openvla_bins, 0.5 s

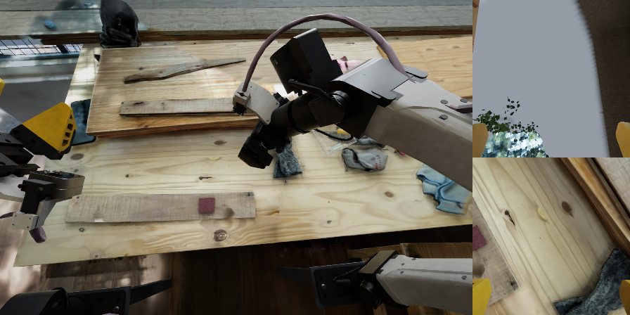R 42 -49 468, -47 14 87, 46 -80 38, 93. L -233 -63 249, 61 -79 8, -11 2 99, 93. Camera 577, 4 -44 -90

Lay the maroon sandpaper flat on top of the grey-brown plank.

127 129 128 129 127 127 254 128 128 128 128 128 128 255
